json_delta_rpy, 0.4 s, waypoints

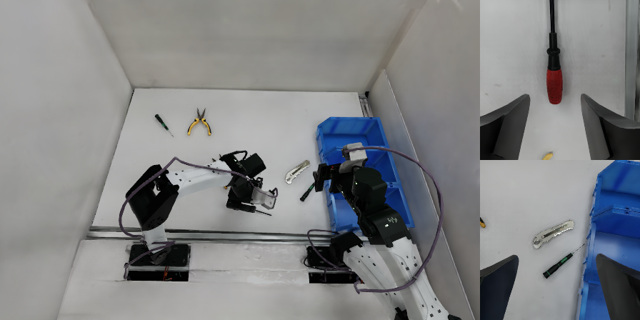R 219 -244 242, 91 20 -37, 21 -98 0, 89. L 183 32 59, -9 -26 -96, -96 27 2, 61. Camera -165 34 972, 50 0 -87, 1 -100 1

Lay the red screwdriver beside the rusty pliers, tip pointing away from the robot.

{"right": {"position": {"x": 0.8, "y": 0.1, "z": 1.4}, "rotation": {"roll": 0.2, "pitch": -0.3, "yaw": -0.1}}, "left": {"position": {"x": 0.9, "y": 3.6, "z": 3.1}, "rotation": {"roll": 1.0, "pitch": -0.5, "yaw": -1.1}}}
